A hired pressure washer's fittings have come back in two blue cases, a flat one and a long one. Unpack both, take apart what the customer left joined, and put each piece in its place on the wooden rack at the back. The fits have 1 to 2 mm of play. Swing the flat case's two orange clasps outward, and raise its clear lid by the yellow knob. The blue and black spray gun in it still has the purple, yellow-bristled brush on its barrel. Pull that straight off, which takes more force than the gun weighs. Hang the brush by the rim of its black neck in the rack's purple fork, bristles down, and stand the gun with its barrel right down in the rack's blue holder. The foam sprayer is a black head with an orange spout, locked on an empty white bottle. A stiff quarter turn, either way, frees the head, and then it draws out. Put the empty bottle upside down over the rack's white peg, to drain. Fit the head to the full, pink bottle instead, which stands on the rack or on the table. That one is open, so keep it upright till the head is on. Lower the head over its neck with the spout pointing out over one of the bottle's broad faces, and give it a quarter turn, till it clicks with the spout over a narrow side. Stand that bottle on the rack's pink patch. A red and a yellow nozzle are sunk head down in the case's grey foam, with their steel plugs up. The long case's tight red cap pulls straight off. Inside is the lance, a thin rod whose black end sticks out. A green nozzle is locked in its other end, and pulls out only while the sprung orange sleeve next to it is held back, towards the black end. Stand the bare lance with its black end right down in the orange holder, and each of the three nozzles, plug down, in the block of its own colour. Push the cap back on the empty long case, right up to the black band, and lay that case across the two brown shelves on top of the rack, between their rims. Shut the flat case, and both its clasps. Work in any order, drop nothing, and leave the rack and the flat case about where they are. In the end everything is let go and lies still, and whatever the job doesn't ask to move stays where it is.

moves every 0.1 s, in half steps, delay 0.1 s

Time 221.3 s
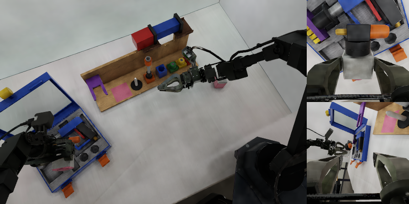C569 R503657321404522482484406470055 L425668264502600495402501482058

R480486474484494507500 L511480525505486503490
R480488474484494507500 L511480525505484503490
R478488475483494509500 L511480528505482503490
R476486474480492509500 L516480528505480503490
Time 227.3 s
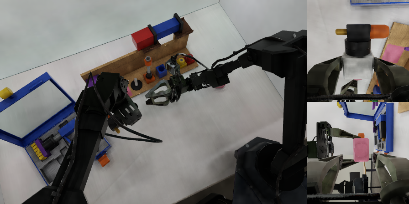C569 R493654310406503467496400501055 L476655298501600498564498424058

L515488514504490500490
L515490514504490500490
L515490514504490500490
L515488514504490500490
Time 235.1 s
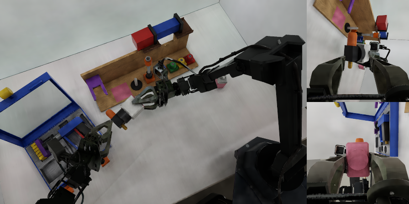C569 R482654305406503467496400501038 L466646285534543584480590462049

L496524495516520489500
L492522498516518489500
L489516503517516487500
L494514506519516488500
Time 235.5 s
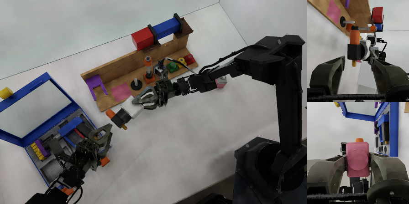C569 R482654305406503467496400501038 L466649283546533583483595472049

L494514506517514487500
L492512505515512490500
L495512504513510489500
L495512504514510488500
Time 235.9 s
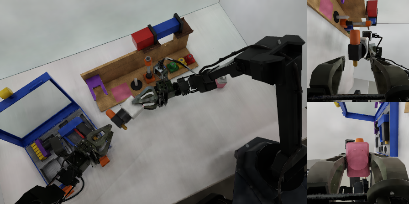C569 R482654305406504467496400501038 L466651284555521581488598482049

L493512503516510489500
L493512503516510489500
L493508503512508491500
L495510504512508491500
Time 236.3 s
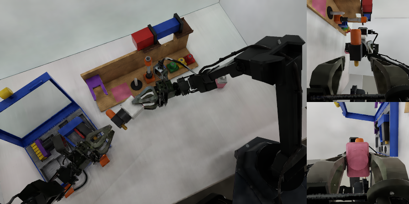C569 R482654305406504467496400501038 L466652284562511578495599490049

L493510503514508492500
L495512501517508491500
L495512501516508489500
L495508501512506491500
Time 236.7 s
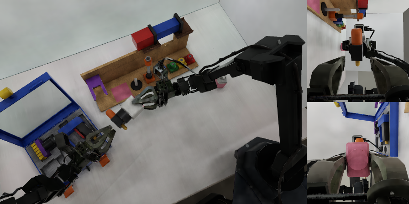C569 R482654305406504467496400501038 L466654285566502575500600498049

L495504501509504496500
L495504501
L493502500
L493502500
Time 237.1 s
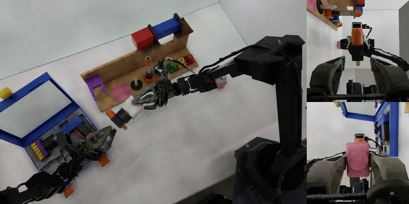C569 R482654305406504467496400501038 L467654285569497573503600501049

L493502500
L495502501
L496502500
hold
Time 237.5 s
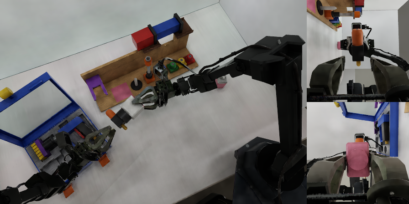C569 R482654305406504467496400501038 L466654285568496573503600502049

hold
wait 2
L506500506
L508498510498500499500
L513498513
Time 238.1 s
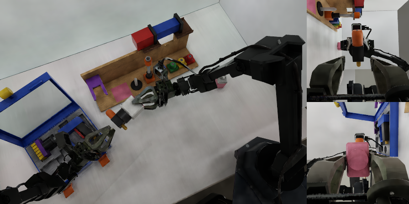C569 R482654305406504467496400501038 L465654285568496574503600503049

L515500514496502495500
L514498511
L514500508
L514500508
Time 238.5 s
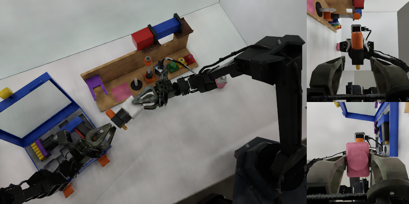C569 R482654305406504467496400501038 L466654287567496574504600502049

L515500509
L517500510
L517500510
L514500508
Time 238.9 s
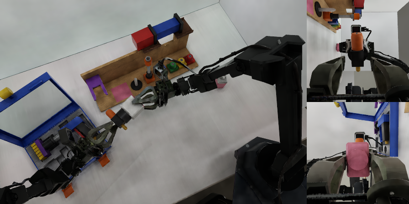C569 R482654305406504467496400501038 L468654288567496574504600502049

L514500508
L514500508
L515500509
L515500509
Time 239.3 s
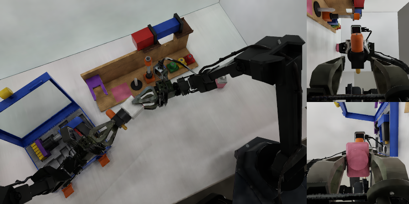C569 R482654305406504467496400501038 L469654290567496574504600502049

L515500509
L515500509
L513500505
L510500503
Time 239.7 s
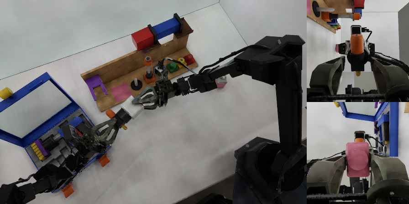C569 R482654305406504467496400501038 L470654291567496574504600502049

L508500502
L508502502
L509500501
L509502501
L506502501
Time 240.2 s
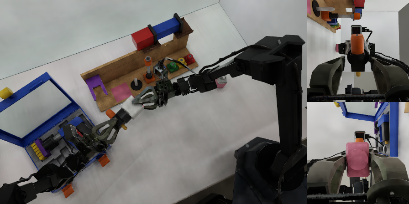C569 R482654305406504467496400501038 L471654291568496574505600502049

hold
hold
hold
hold
L498500499500500500460
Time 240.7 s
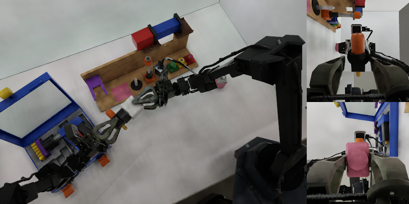C569 R482654305406504467496400501038 L471654291568496573505600501049

L501500498500500500460
L500500500500500500466
L500500500500500500475
L501500498500500500475
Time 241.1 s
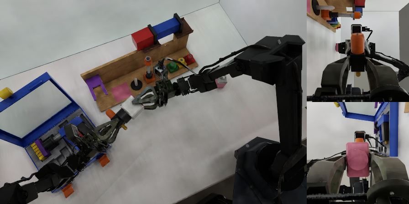C569 R482654305406504467496400501038 L471654291568496573505600501026

L498500499500500500475
L498500499518498520490
L500500500535496539490
L500500500545496550490
L501500498546496551490
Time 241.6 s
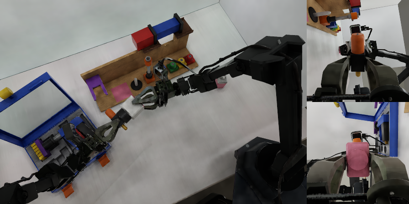C569 R482654305406504467496400501038 L471654291568496573490598515026

L501500498546496551490
L501502498546496551490
L502500497546496551490
L501500498548496552490
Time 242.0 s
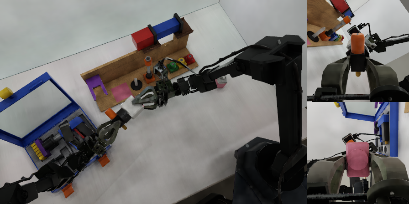C569 R482654305406503467496400501038 L471654291568496574459581542026

L502500497548496552490
L502500497546498551490
L502502497545498550490
L502502497546496551490
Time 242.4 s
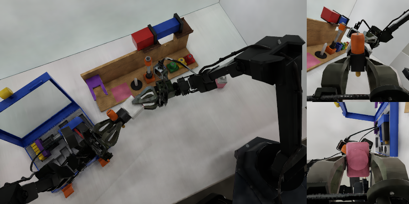C569 R482654305406504467496400501038 L471654291567495574436546562026

L501502498546496551490
L501504498546496551490
L501504498527498533490
L499504497509498512490
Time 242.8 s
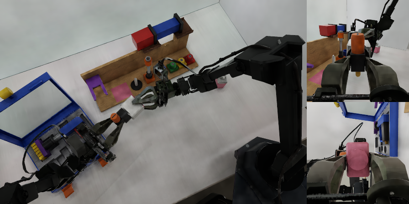C569 R482654305406504467496400501038 L472654291568495573427505568026

L499504497
L499504497
L499504497
hold
hold
L501504498
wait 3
L498502496
L495504492
L493502491
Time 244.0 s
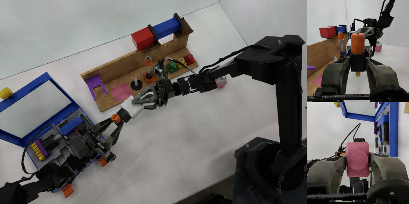C569 R482654305406504467496400501038 L472655291568495574426501568026

L490500489
L486502485
L481502482
R501498505 L478502482
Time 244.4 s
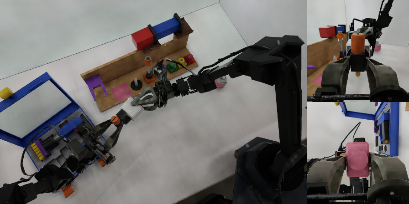C569 R481654304406504466496400501038 L471655290568495573427500568026

R504498509 L477502484
R503498507 L481500484
R501498505 L482500487
L484500488
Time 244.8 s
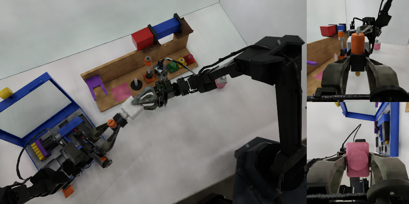C569 R481654305406503467496400501038 L469655287568496573427501568026

L487498487
L484498488
L487498487
L489498491
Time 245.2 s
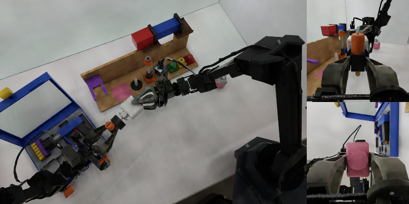C569 R481654305406503467496400501038 L467656286568496573427501568026

L489498491
L489498491
L487498490
L486498489
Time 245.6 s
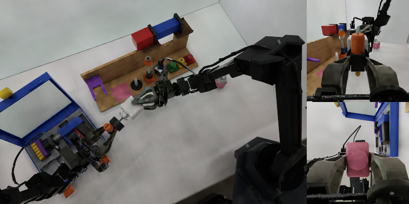C569 R481654305406503467496400501038 L466656284568496573427500568026

L486498489
L487498490
L490496489
L491494492
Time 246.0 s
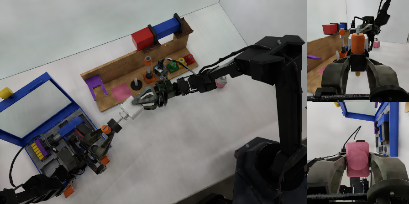C569 R481654305406504467496400501038 L464656283568496573426501568026

L492494493
L495494497
L497494498
L496492500
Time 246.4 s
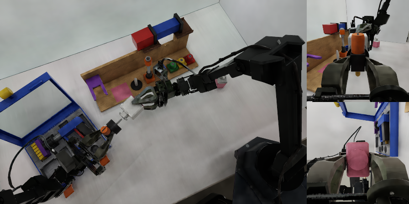C569 R481654305406504467496400501038 L464656282568497573427501568026

L497492498
L496494500
L496496500
hold
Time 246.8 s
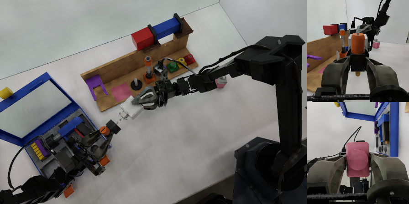C569 R481654305406503467496400501038 L463656282568495573426501568026

hold
hold
R500500507510508492490
R499504518520518482490
R498504522526524476490
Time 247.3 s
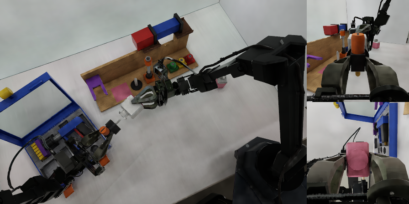C569 R481653307405507470493400497038 L463656282568495573426501568026

R501506522527524474490
R499508521528524473490
R498508520531522472490
R498508520529520471490
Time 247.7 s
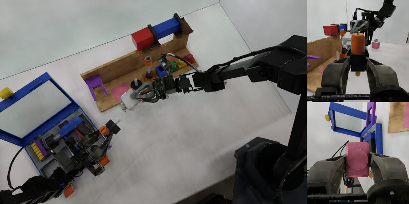C569 R481653312404525488477404482038 L463656282568495573426501568026

R498508522529520471490
R499506525529520471490
R501506526527520470490
R500508528526522469490
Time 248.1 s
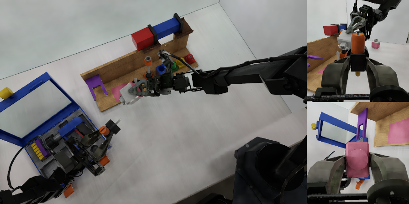C569 R481652318409542507458415468038 L463656282568495574426501568026

R500508528524522468490
R500508531522522467490
R498504534523520465490
R494500538522520464490
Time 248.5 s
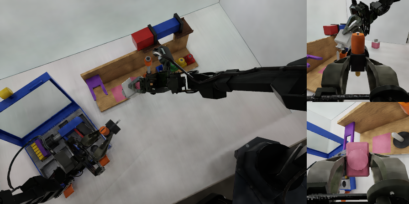C569 R482653324421556526438430464038 L463656282568495574426501568026

R493498540521522466490
R494500538517522464490
R494500538513524463490
R495502536508524463490
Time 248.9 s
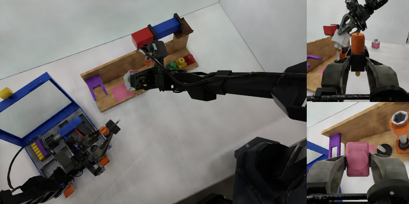C569 R482653331440567543420450466038 L463656282568495574426501568026

R494508534505524461490
R496520530497524459490
R495522525493524461490
R495520513495516474490
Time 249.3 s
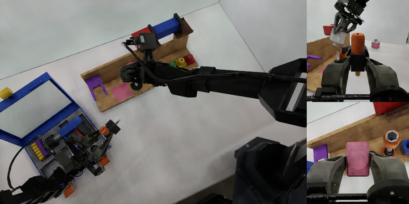C569 R482652338467578553406474480038 L463656282568495574426501568026

R495520509494514475490
R495520509492512474490
R494520510492514474490
R493522508489514475490
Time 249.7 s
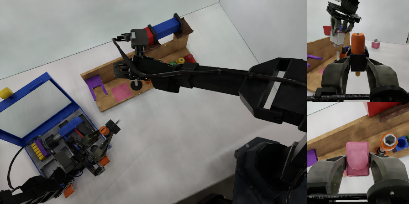C569 R482654340481583552402485489038 L463656282568495574426501568026

R494524506488514474490
R495524504487512476490
R495518501491508483490
R494512499496502491490
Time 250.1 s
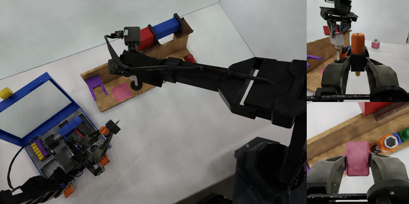C569 R482656342497588547400498498038 L463656282568495574426501568026

R492508498
R492508498
R493510496
R492508498
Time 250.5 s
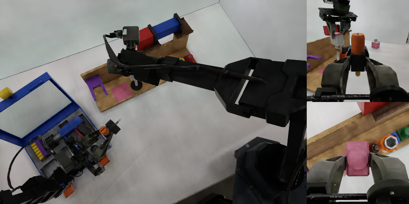C569 R482657342499589546400500499038 L463656282568495574426501568026

R495504497
R497502498
hold
hold
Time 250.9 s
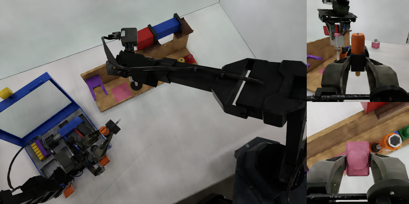C569 R481657341500589546400501498038 L463656282568495574426501568026

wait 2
R501506498
R499508497
R500508496
R500504496
R502506497
R502510497
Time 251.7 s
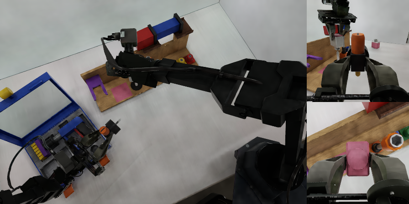C569 R481658341500589546400501498038 L463656282568495574426501568026

R501512498
R504514498
R504512498
R505514496
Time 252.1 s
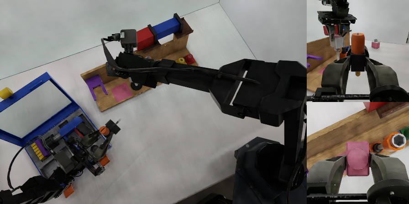C569 R481659341499589546400501498038 L463656282568495574426501568026

R505516496
R508518495
R508518495
R508518495
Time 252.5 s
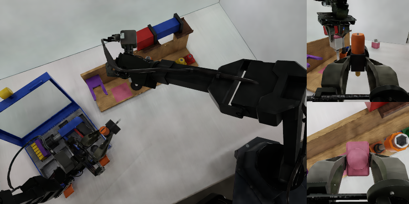C569 R480660342499588547400500498038 L463656282568495574426501568026

R508518495
R509518493
R507526492
R506532494
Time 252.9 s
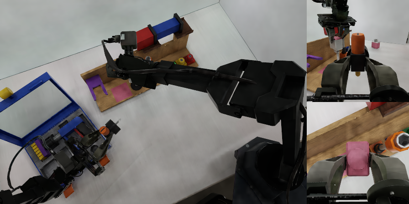C569 R480661342499588547400500498038 L463656282568495574426501568026

R506538494
R506548494
R505558491
R502556492
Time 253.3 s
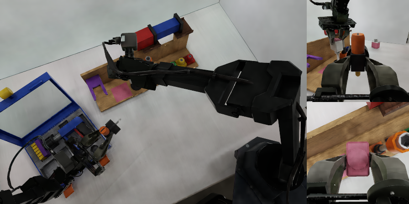C569 R481665342500588547400501498038 L463656282568495574426501568026

R504540493
R501530494
R502526492
R502524492
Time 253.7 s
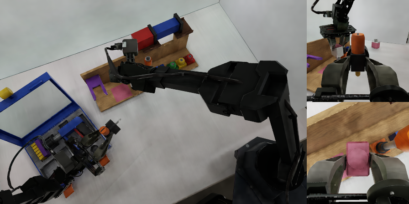C569 R481671342500588547400501498038 L463656282568495574426501568026

R502524492
R501524494
R502522492
R502514492
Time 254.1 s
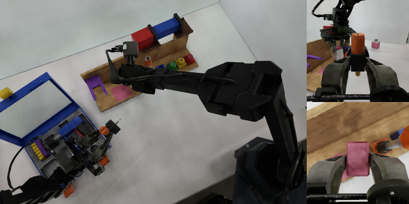C569 R481674342500588547400501498038 L463656282568495574426501568026

R502510492
R502508492
R501506494
R501506491
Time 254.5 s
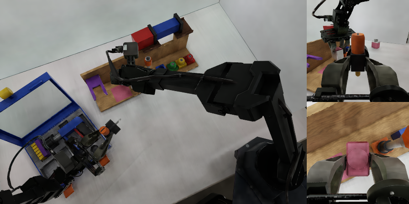C569 R481675342500589547400501498038 L463656282568495574426501568026

R501506494
R501502494
R501504494
R503504495
R500504496
R501504494
R503504495
R501504494
R501504494498500499514
R503504495498500499514
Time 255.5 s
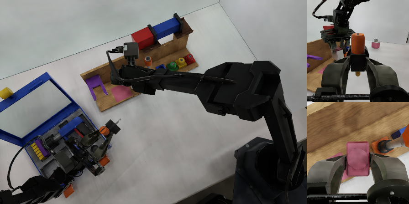C569 R481675342500589547400501498038 L463656282568495574426501568026

R503504495498500499511
R504502498
R505500503
R505500503
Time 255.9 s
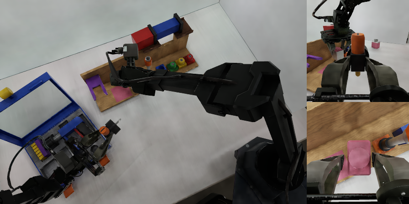C569 R480675341499589546400500498050 L463656282568495574426501568026

R505500503
R504482500
R503462495
R501444494
R495428492
R491442495
